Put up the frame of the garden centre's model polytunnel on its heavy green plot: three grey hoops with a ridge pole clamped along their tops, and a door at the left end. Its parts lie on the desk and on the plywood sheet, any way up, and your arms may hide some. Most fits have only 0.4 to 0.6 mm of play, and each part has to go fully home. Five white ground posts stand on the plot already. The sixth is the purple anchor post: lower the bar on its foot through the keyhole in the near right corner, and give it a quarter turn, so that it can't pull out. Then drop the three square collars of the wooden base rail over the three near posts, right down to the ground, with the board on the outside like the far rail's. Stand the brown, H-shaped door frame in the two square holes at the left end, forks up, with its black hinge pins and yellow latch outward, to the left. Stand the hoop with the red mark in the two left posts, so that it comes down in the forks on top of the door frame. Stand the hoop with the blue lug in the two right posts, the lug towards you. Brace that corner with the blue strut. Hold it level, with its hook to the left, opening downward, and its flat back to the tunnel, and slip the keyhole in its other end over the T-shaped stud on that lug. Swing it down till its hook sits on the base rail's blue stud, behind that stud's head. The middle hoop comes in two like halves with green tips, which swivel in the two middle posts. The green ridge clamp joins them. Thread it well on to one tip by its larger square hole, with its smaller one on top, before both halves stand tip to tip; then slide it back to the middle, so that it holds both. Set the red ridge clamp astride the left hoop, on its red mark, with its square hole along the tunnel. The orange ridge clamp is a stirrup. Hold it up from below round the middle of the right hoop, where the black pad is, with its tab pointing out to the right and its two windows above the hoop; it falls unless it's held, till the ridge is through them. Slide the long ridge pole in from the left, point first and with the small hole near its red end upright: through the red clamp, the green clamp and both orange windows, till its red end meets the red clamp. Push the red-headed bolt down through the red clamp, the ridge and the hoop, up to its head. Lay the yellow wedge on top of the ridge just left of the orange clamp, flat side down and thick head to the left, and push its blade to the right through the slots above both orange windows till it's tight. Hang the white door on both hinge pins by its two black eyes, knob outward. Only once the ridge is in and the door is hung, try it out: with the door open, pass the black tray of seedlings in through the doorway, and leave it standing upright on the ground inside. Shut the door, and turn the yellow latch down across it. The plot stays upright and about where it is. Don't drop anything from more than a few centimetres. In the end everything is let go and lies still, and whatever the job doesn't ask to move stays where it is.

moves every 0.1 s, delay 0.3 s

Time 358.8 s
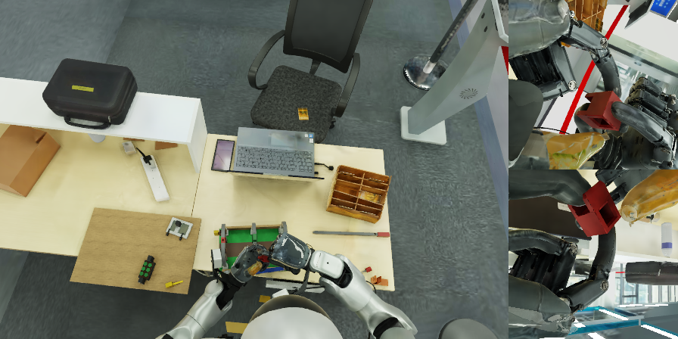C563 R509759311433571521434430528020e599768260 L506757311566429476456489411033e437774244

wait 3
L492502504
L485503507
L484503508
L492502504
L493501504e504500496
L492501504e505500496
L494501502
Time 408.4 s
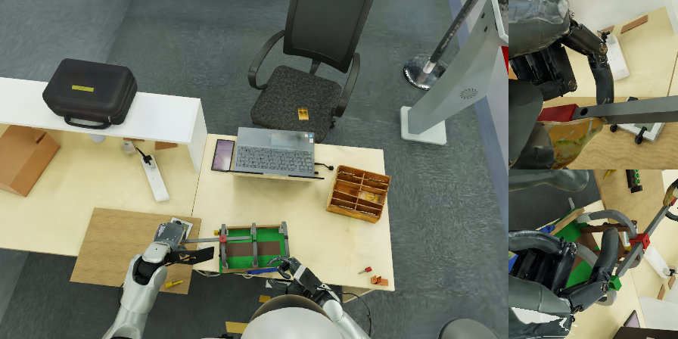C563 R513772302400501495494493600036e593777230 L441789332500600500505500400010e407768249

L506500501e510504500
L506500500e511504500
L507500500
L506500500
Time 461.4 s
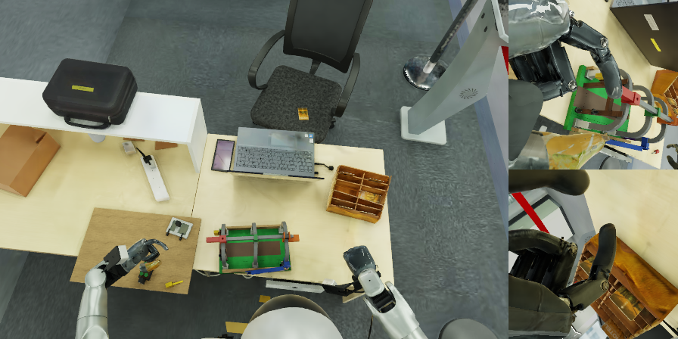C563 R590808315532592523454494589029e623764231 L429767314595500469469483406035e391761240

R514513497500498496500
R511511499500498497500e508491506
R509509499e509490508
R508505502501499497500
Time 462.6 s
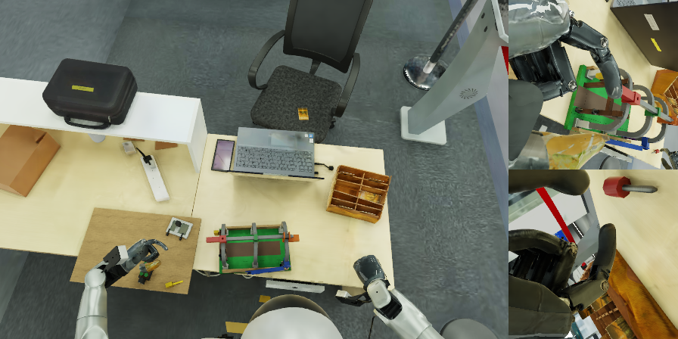C563 R604819312545585529446500584029e633754233 L429767314595500469469483406035e391760240

hold
hold
hold
R501502502
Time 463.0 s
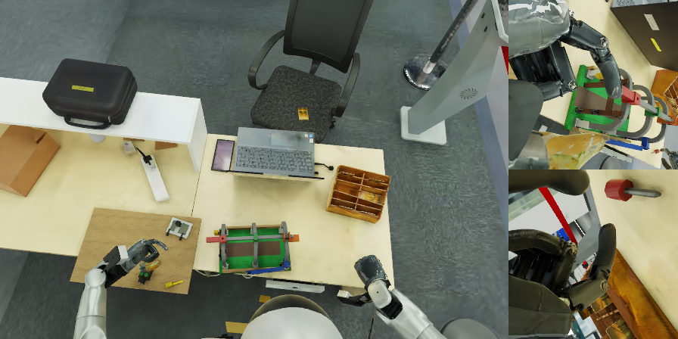C563 R605819312546584529446500584029e633754234 L429767314595500469469483406035e390760240

R502504503
R502506502500499500500
R501505502
R502505501500499500500e502496507
R502505502e503495508
R504504503500499500500
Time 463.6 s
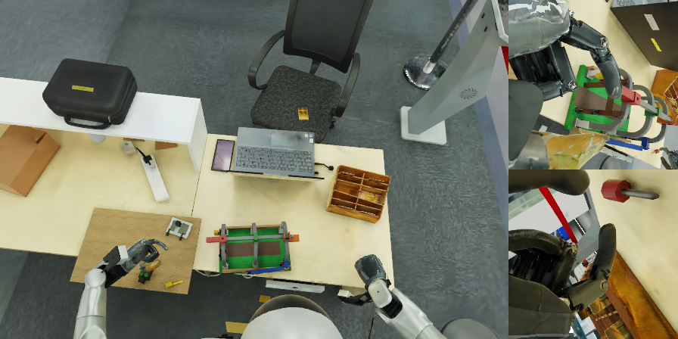C563 R606821313546583530445500584029e633754234 L429767314595500469469483406035e390760240

R502504502
R503505502
R502505502500499500500
R502505502
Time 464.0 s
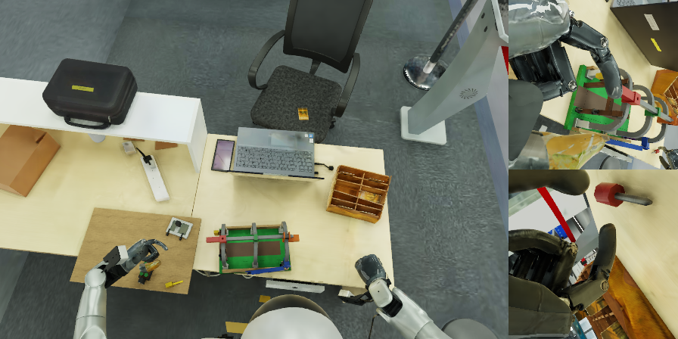C563 R607823313545584531444499583029e633753236 L429767314595500469469483406035e390760240

R501504501
R501503501e501497506
R501503502e502497507
R503502503
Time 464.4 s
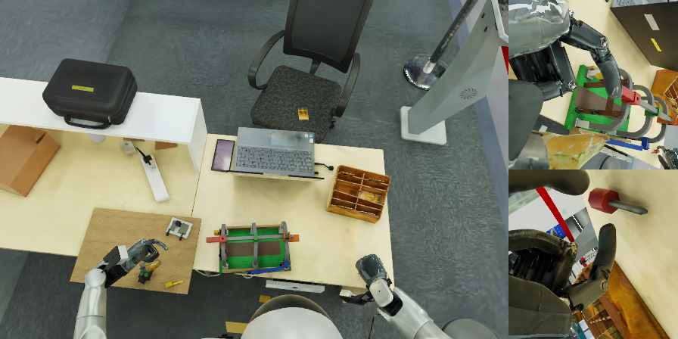C563 R608825314545583532443499582029e633753237 L429767314595500469469483406035e390760240

R502503502
R501504501
R500502501
hold
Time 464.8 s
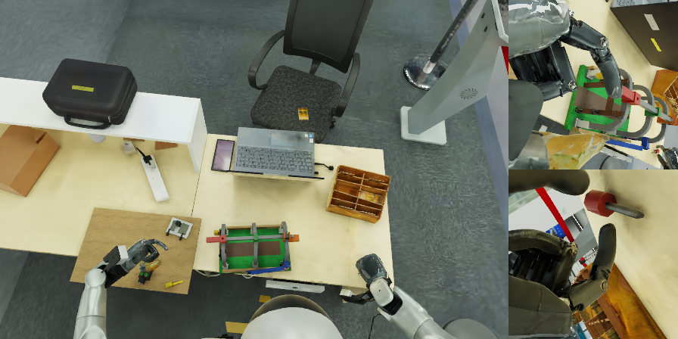C563 R608826314545583532443499582029e633753239 L429767314595500469469483406035e390760240

hold
hold
R499501500499500500469
R500501500500500500469
R500500500500500500490
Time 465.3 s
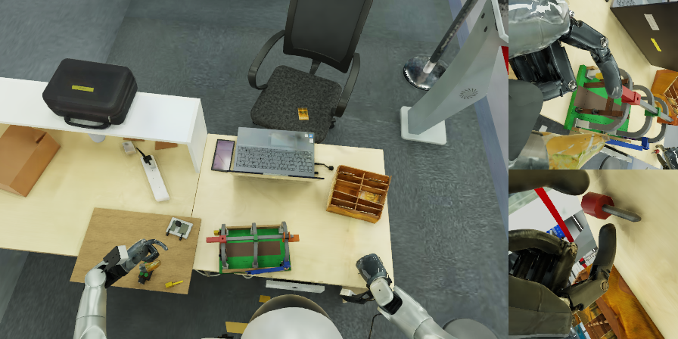C563 R609826315545583532443499582029e633753239 L429767314595500469469483406035e390760240

R500501499500500500490
R500501499500500500490
hold
hold
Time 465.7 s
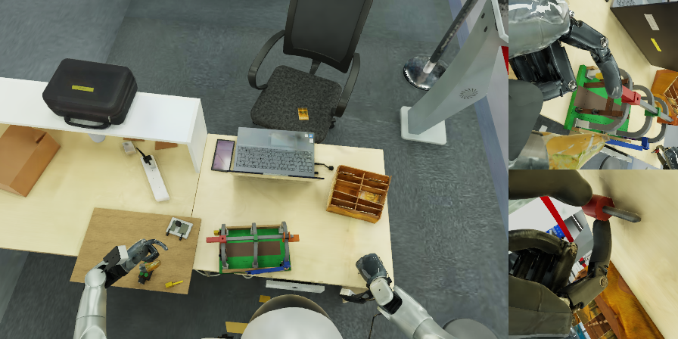C563 R608826315545583532443499582014e633753239 L429767314595500469469483406035e390760240

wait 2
R500478499
R500456498499500500490
R501467501
R501489502
R501498501
R501498501
hold
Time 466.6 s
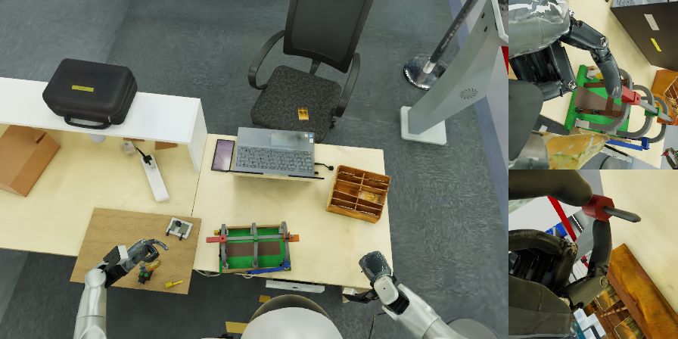C563 R608816314545584531443500582014e638747238 L429767314595500469469483406035e390760240

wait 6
R488491498501497507490
R476482496502494513490
R482486496502495510490
R482487496501496510490
R476483495502495513490
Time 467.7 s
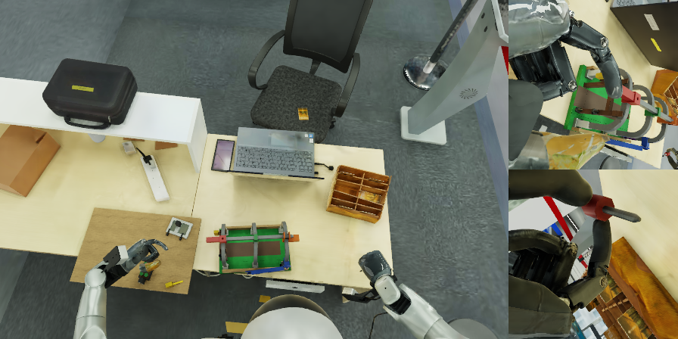C563 R605813314538586533441495581014e638746237 L429767314595500469469483406035e390760240

R482486496502495509490
R482487495501495509490
R476482494502494514490
R482487496502496510490
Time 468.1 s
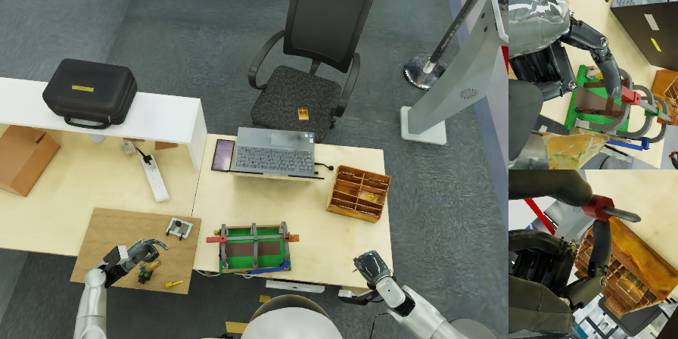C563 R596806313521590538437483576014e640744236 L429767314595500469469483406035e390760240

R483487496502496509490
R475482495502494513490
R482487495501496510490
R482487496501496510490
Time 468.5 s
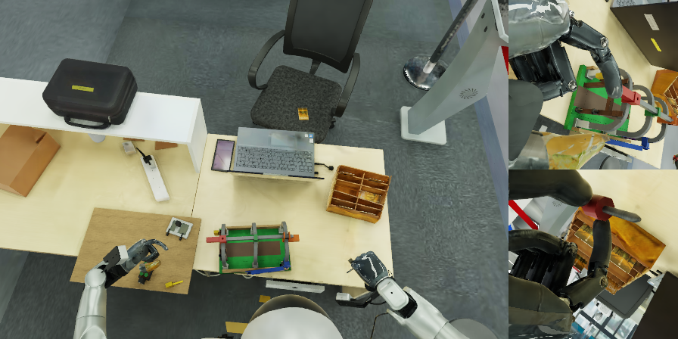C563 R588799312504591542436471571014e641742235 L429767314595500469469483406035e390760240

R475482495502494513490
R481486496502496510490
R481487496502496510490
R475482495502494514490
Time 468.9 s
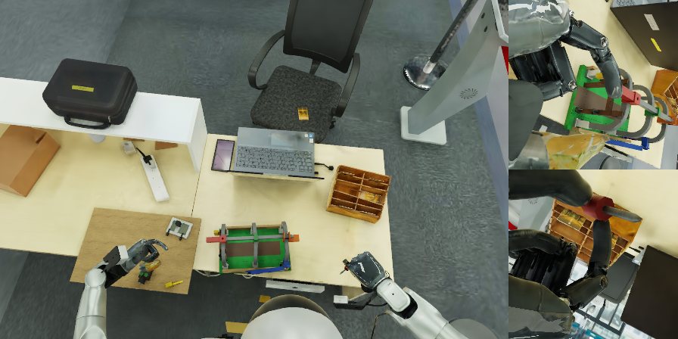C563 R579792310486589543437458565014e641742234 L429767314595500469469483406035e390760240

R481486496502496511490
R484489497502497508490 L515497500498504499496
R481487496501495510490 L530494499495508498500
R478484496502495512490 L536492499495510497500
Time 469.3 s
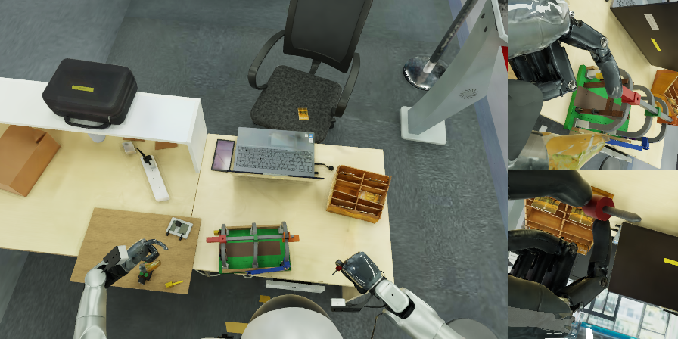C563 R571785308468584544440446559014e640744235 L429767314595500469469483406035e390760240

R479484497503496511490 L535492500495510497500
R478484496502495511490 L535491500495510497500e501499515
R479484497502495511490 L535491500496510497500e501498516
R479484497502495512490e488517498 L533492500495509498500
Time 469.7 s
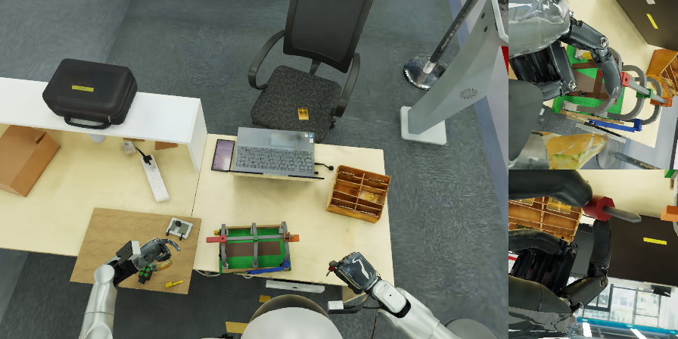C563 R563780307454577544445436554014e638747235 L440765314591495459459477412035e392761243

R478484496502495512490e485519497 L534491501495509497500
R479486496501496511490 L535491500495510497500
R479485497501496511490 L535491501496510497500
R479484497502495512490 L535491501496509497500
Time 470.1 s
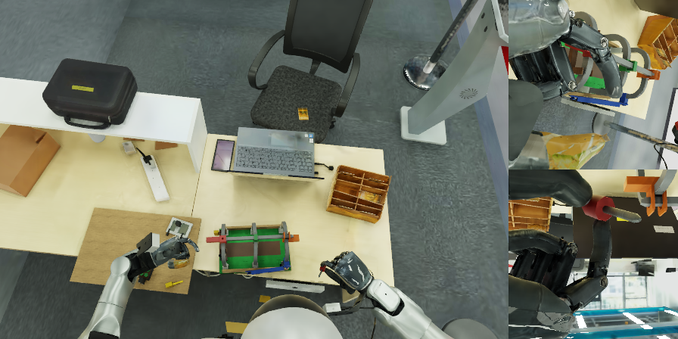C563 R554772306438566542453426548014e635752236 L454763313584487447446471421035e394761249

R479484497502495512490 L535490501495509497500
R479485497502496511490e478520497 L536491501495510497500
R478484497502496511490e475522496 L536491501495510497500
R479486496501496512490 L536490501495509497500
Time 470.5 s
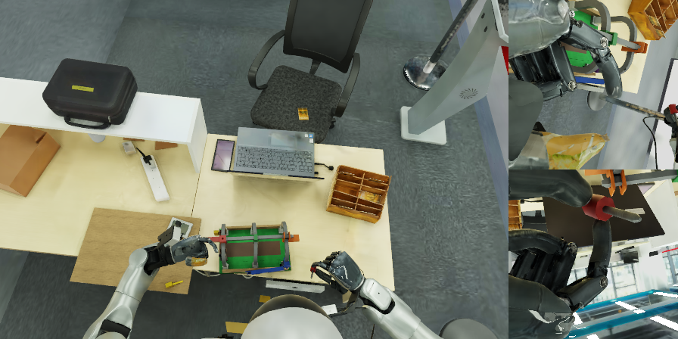C563 R546766304425554539463418543014e629758236 L469760312575479438434468432035e400763256

R479486496502495512490 L536490501495509497500
R479485497502495511490 L536490501495510496500
R479484498502496511490 L536490501495510496500
R479484497502496512490e471516501 L537490500495510497500
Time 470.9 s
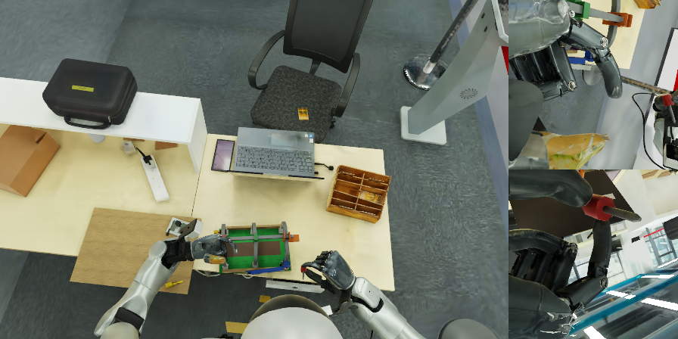C563 R537759303415540535474411538014e621765237 L483758312565470430424465445035e407764264

R479485497502495511491e470516500 L536490499496510497500
R481487497501496510491 L533490499496509497500e524492523
R487492498500498507491 L523492500497506497500e514492517
R489493499501498506491 L516492498499503499500
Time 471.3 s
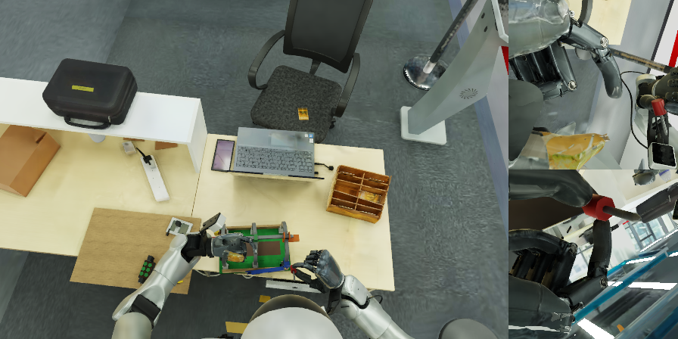C563 R528752301408524530486407533014e612770238 L497755312554461425416463459035e418764272

R489492499501497506491 L514492494499503499500
R490492499501498505491 L513492492499503499500
R492494499501498504491 L511493494
R493496499500498504491 L509495495500502499500
